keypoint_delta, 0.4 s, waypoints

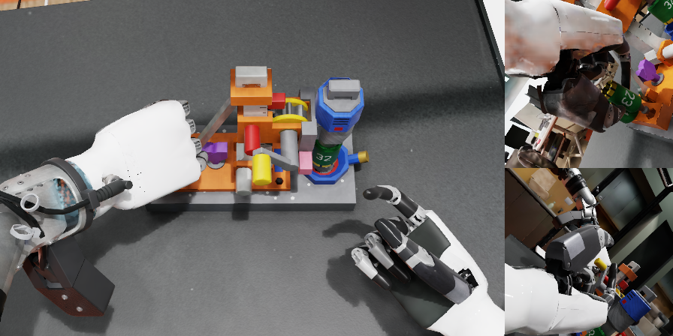R 106 580 206, -69 -68 25, -13 46 88, 31, tips 10 82 183, 0 128 183, -11 82 116, -28 85 117, -46 87 119. L -97 685 300, -11 86 49, -96 3 -27, 22, tips 6 -83 183, -4 -123 179, -16 -83 118, -33 -83 117, -51 -87 118. Camera 769, 0 92 39, 100 0 0

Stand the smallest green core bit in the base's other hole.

R500500500501497494499503505t500501500i500500500 L501505499518499504477501492t500500500i500500500
